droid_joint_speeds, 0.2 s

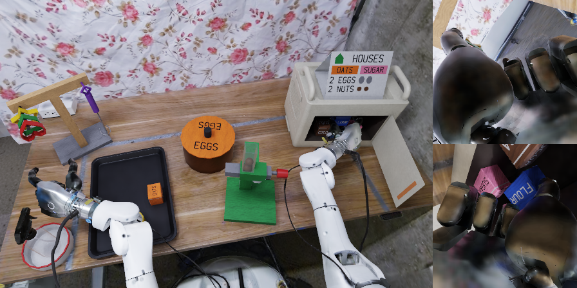R joints -45 3 7 -85 -22 -35 -49, 650 -464 133, 94 -18 -28, 19 98 0, 50, tips -2 -142 241, -3 -208 242, 9 -149 145, 31 -153 139, 49 -153 126. L joints 61 -4 -8 -109 31 37 44, 551 492 198, 94 20 -27, -21 98 0, 81, tips -42 127 229, -44 223 226, -17 158 128, 3 162 122, 21 171 111. Camera 48 100 885, 60 -10 -80, -16 -99 0

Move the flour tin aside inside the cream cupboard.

[0.09, 0.32, -0.04, 0.11, -0.25, 0.00, -0.15, 0.97, 0.000, 0.000, 0.000, 0.000, 0.000, 0.000, 0.000, 0.000, 0.000, 0.000, 0.000, 0.000, 0.000, 0.000, 0.000, 0.00, 0.00, 0.00, 0.00, 0.00, 0.00, 0.00, 0.12, 0.000, 0.000, 0.000, 0.000, 0.000, 0.000, 0.000, 0.000, 0.000, 0.000, 0.000, 0.000, 0.000, 0.000, 0.000]
